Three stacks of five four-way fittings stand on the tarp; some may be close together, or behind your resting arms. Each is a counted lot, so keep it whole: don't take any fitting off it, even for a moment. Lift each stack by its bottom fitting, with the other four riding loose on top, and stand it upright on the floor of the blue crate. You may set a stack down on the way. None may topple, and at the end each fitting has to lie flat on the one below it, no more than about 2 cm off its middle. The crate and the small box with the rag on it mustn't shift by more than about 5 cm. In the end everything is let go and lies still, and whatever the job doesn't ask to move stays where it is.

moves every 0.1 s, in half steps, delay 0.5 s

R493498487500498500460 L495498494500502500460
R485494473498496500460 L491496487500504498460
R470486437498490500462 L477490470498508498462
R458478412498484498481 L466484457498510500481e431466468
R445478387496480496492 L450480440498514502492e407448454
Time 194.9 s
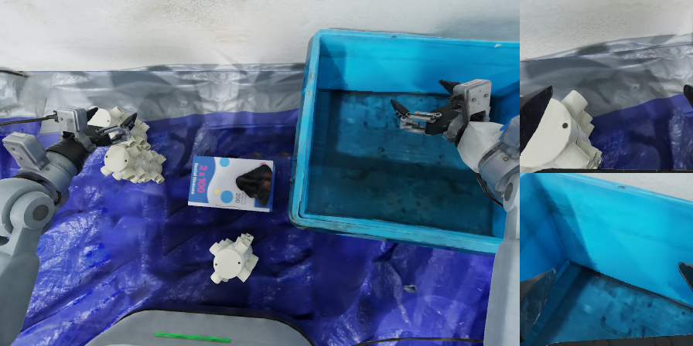C580 R564639310471555578594500535102e557582166 L399645309513561578598502482102e371597160

R438474377496478496500 L445480429498520502500
R436474373496478498500 L438482419498522502500
R438472373496480498500 L436486416498522502500
R438474373496480496500 L435496412496522502500
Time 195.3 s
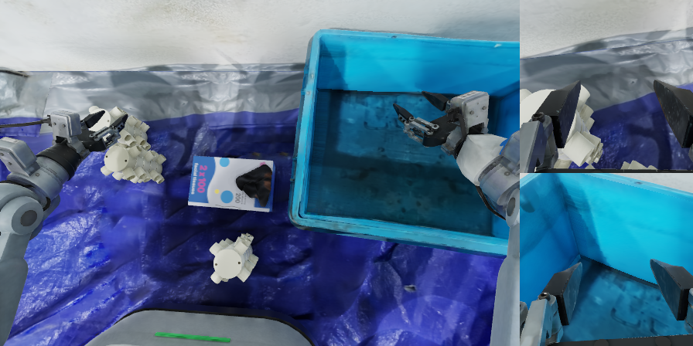C580 R560637301467556576592500540058e557580159 L397644305517561577598500478058e365594157

R434474374498478496500 L435504412496524502500e423402455
R434478374498478496500 L440522413496524504500e437410466
R436484371496478496500 L440542413495524507500
R434492372496476496500 L450562420494524503500
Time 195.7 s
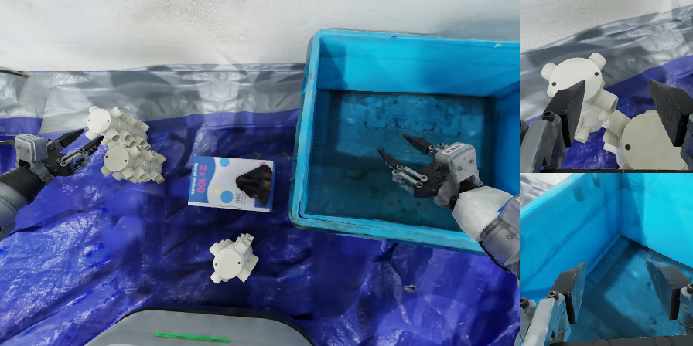C580 R548632277457558569585500553053e558572139 L386640290528562573593500464053e347581147

R432498374496476496500 L455574432494522503500
R430520378494476497500 L468594441494520505500
R427538384494474497500 L481602448494520505500
R426566400496474496500 L495604464494518503500
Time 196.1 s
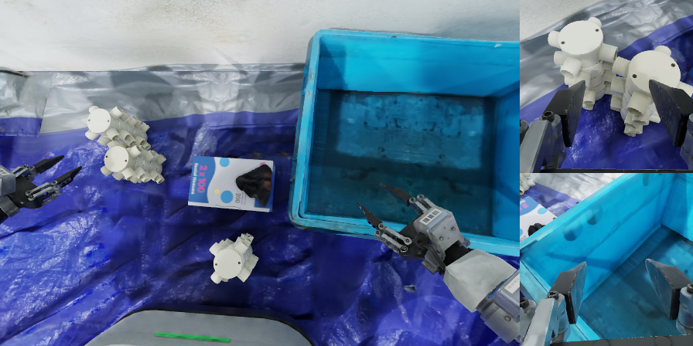C580 R535627251448561560576500565053e555561120 L375641273540563566585501448053e334564139

R428586414496476496500 L502600482496516502500
R431606432496478498500 L514586499498510500500
R433614446496478498500 L521574510498506500500
R432618462496480498500 L521550514
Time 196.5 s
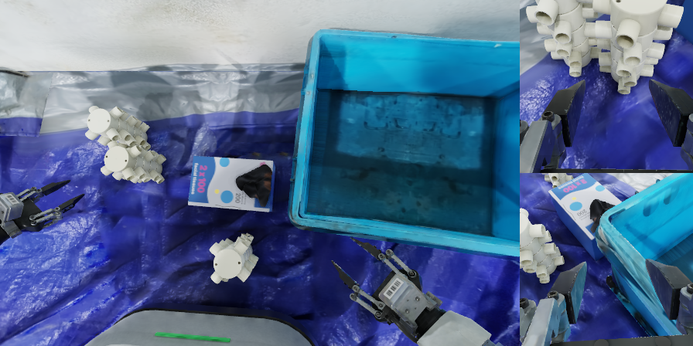C580 R521629227441564549563499578053e549551108 L369655260549565557575501434053e330560140

R431620472496482498500 L515530515
R432612486498486500500 L507514507
R433602494498490500500 L504506504
R450570503
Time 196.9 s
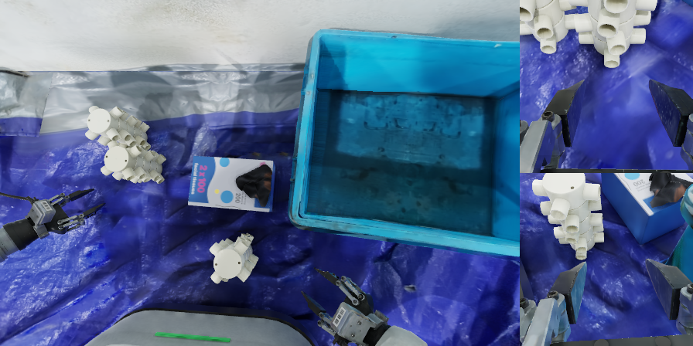C580 R508648210435568536547499588053e547552106 L371674257554567551568501426053e333567147

R464542505
R484518505
R494506501
hold
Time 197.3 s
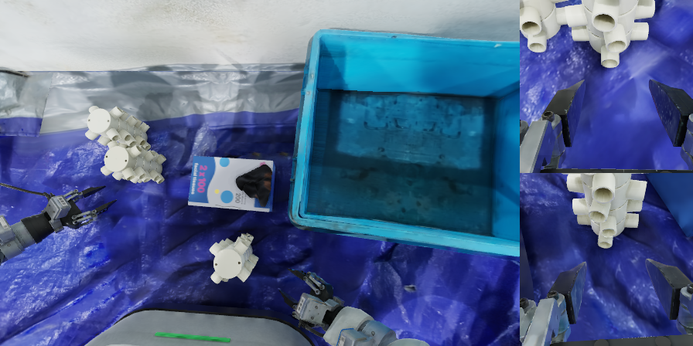C580 R494671205433569526536499593053e545563113 L373679259555567550567501426053e335572151

hold
hold
hold
R491514507
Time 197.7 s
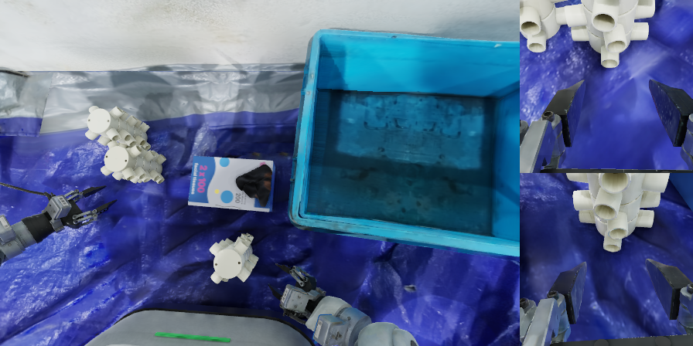C580 R488679206433569525535500594053e542570117 L374679259555567550567501426053e335573151

R481528514
R462550524
R448568529
R446562525
R454550518
R465538513
R473528511
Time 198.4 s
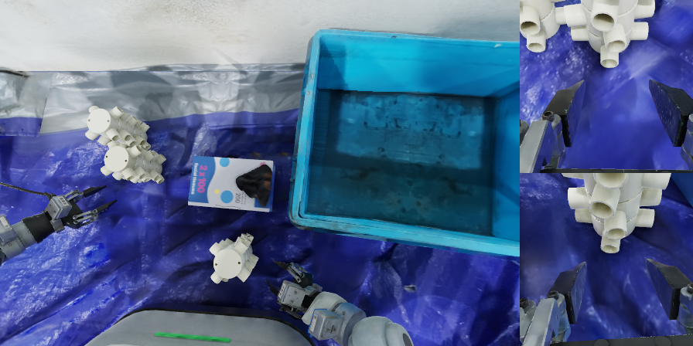C580 R486683208433570525535500594053e540573119 L374680259555567550567501426053e336573151

R482520506
R486514503
R495506507
R501502510
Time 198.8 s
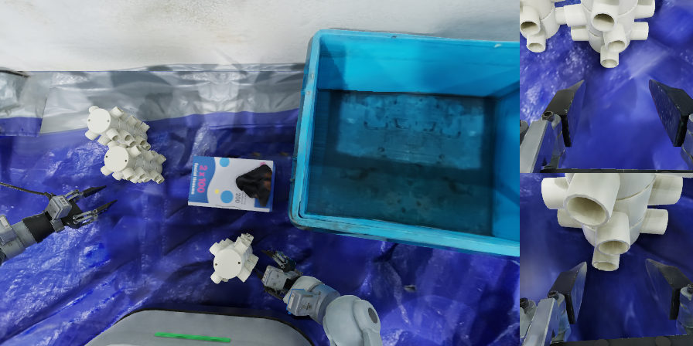C580 R476695213433570525535500594053e534582126 L374680259555567550567501426053e336573151

R505500516
R508500517
R508500517
R507502515
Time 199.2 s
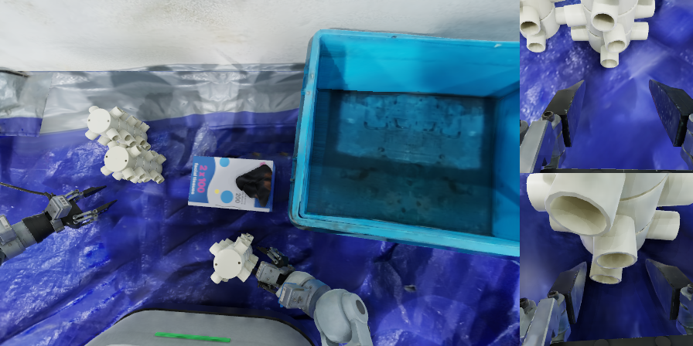C580 R473698214433569525535500594053e531585129 L374680259555567550567501426053e336573151

R504502502
R501500492
R498500482
R496500478
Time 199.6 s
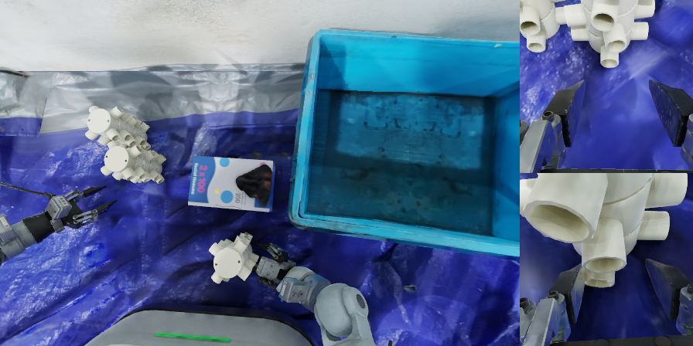C580 R473698217432569525535500594053e531586131 L374680259555567550567501426053e336573151

R497500484
R497500492
R500500496
hold
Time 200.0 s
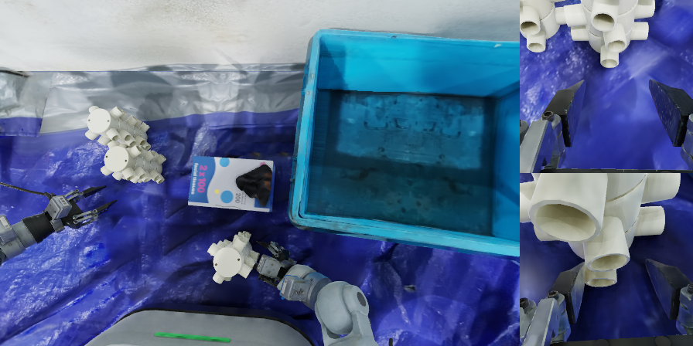C580 R473698217432569526535500594053e531586131 L374680259555567550567501426053e336573151

hold
hold
hold
R500500500500498500479 L507512509
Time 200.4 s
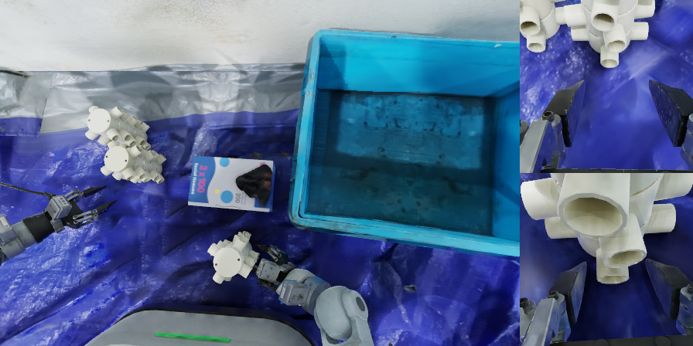C580 R473698215433569526535500594053e531585130 L374680259555567550567501426053e336573151

R498500500500498500479 L516524521
R498500500500500500484 L534546539
R498500498500500500494 L545562554
R498500498500500500495 L545558550
R496500498 L536548541
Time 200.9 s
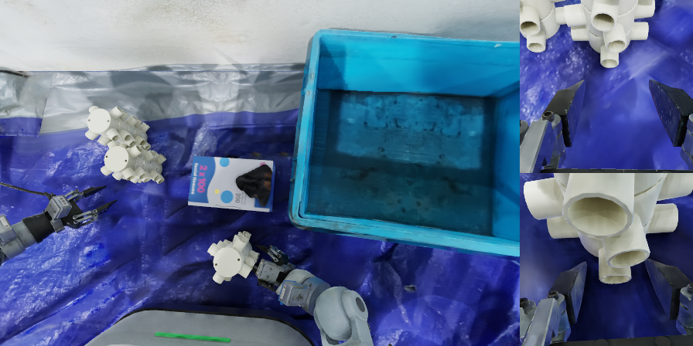C580 R473698215433569525535500594050e531585130 L374680260555567550567501426053e336574152

R496502498500502500495 L525538528500500500482
R494502501 L520528522500500500482
R496502500 L509520515500500500476
L509512511500500500485
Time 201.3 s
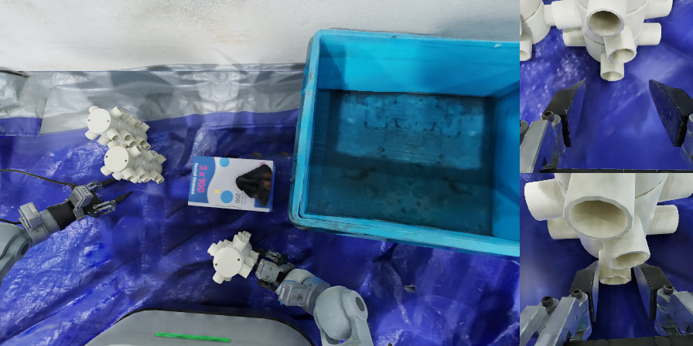C580 R473698215432569525535500594031e531585130 L381690267555567550567501426053e343581159

R494502501 L507506505500500500491
R490502503 L507502505
R494502501500500500475 L502502504500500500476
R498502500500500500475e509500505 L502500502500500500476
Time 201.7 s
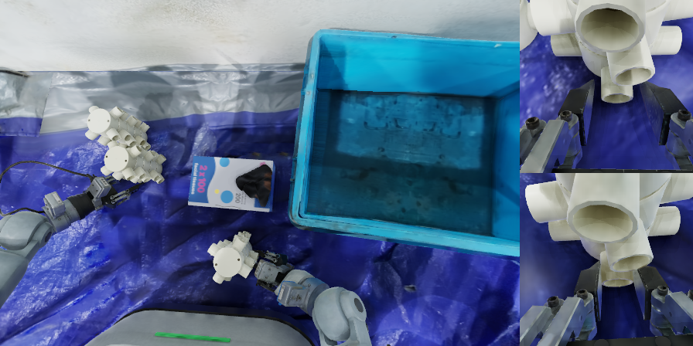C580 R472698215433569526535500594026e531585129 L387697273555567550567501426035e348587167

R500502500500500500478e509500505 L502498500500500500478
R500502500500498500478 L500500500500500500478
R500502500500500500478 L500500500500500500478
R500496500 L500494500
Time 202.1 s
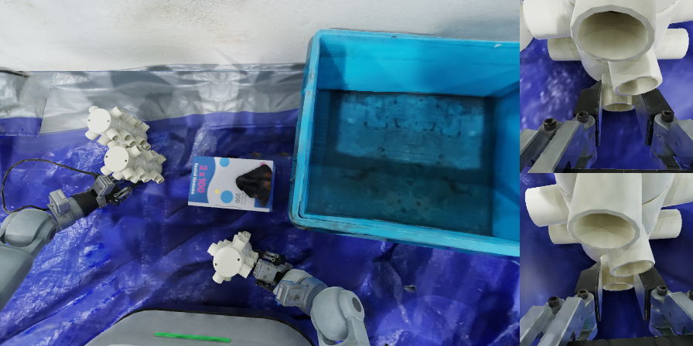C580 R471698215433569526536500593024e531585129 L388698274555567550567501426023e350588169

R500492500 L500490500
R500488500 L500484500
R500482502 L500480504
R499484506 L501484508
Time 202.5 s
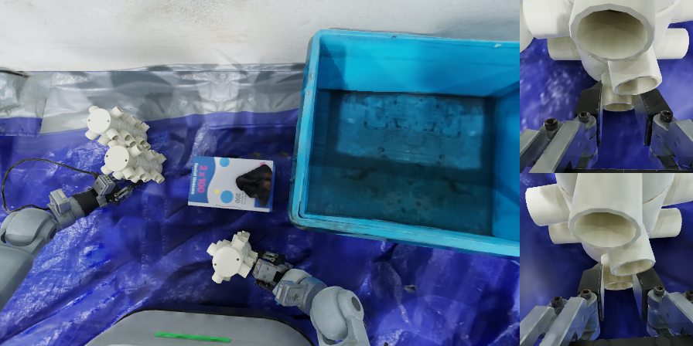C580 R471698215432569526535500594023e531585130 L388698274555567550567501426023e350588169

R499490506 L501490506
R498494504 L499494506
R498494504 L499494506
R498494504 L499494506
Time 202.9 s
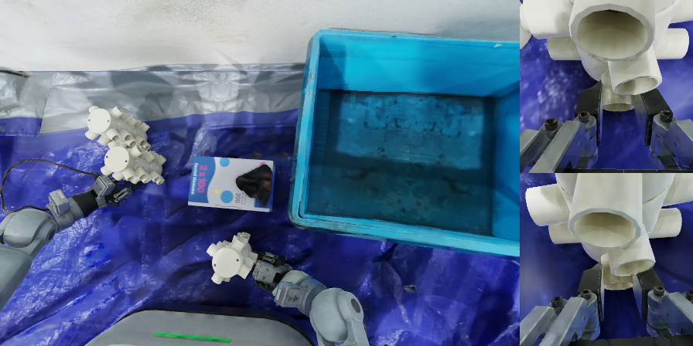C580 R471698214433570525536500593023e532585129 L388697273555568549567500425023e349587168

R498494504 L499494506
R498494504 L498494504
R498496504 L500496504
hold
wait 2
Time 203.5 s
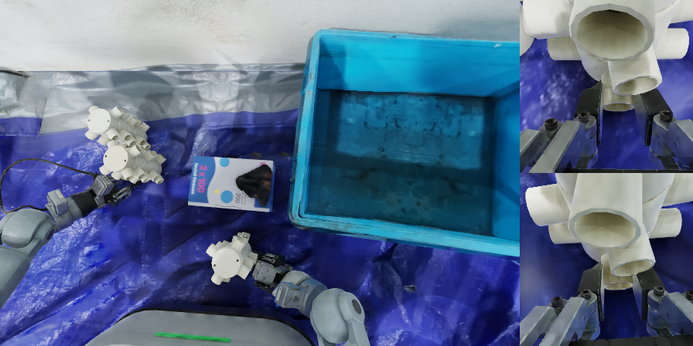C580 R471697215433570526536500593023e532584129 L388696274555568549567501426023e349587167

R502488500 L500492500
R504476500 L500486500
R514452497500508502490 L501472492500504498490
R524432496500516502490 L504460484500506498490
R541412490500524502490 L511450469502510498490
R551398489502530504490 L520446458504514496490
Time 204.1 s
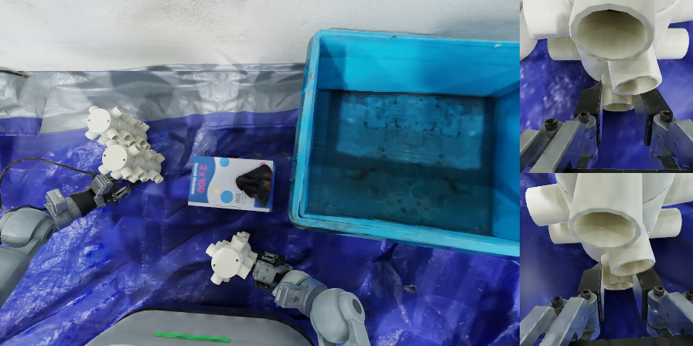C580 R471696215433569526536500593023e532584128 L388695274555567550567501426023e348587167

R563394484504536502490 L526446439504520496490
R566392480502540502490 L531448429504524496490
R566392478502542502490 L537454420504528496490
R570392479502542502490 L538462416502530496490
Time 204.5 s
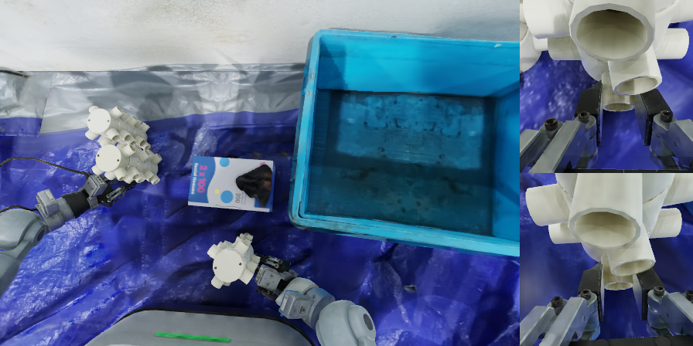C580 R475685215434568531543501590023e534577120 L389689272557566549565500424023e345584164

R575396481502546502490e464382433 L542476412500532498490
R579398483502548500490e465376443 L546486409500532498490
R577408489500550500490 L556492410498534498490
R582418500500554498490 L558496414498534500490
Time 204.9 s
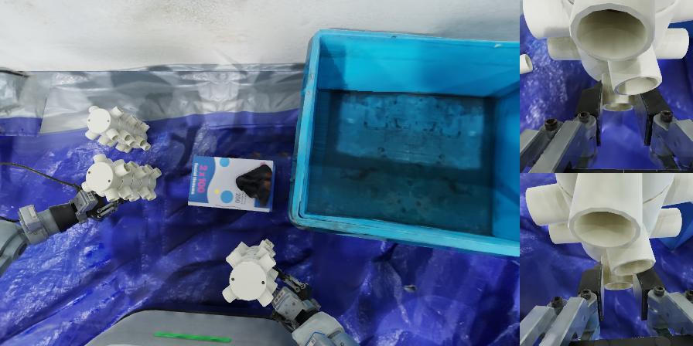C580 R487663212443566549566500575023e531559103 L394678260566563541553501415023e338577157

R589436526500556498490e466444481 L570496429500532500490
R591452546500556500490e491478495 L576500437500532500490
R584468564500552500490 L586506452498532500490
R588476580500554500490 L589514464498530500490
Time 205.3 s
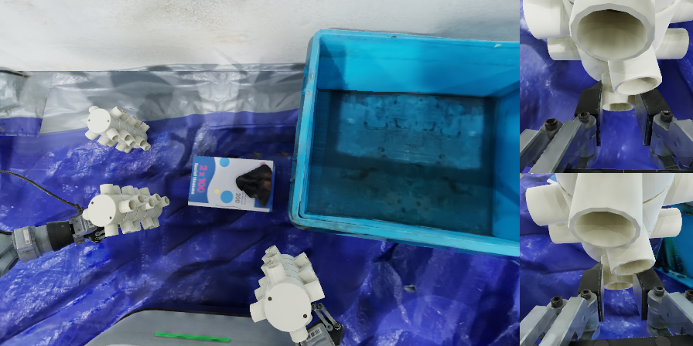C580 R503642210462564567587501549023e523538090 L402673243574562526532501405023e334572154

R591482594504554498490e487606529 L590526477500528502490
R590486600506554497490e502628546 L587538482500526504490
R582498599504550500490 L575546489500520504490
R582500603504552500490 L566552492499518506490
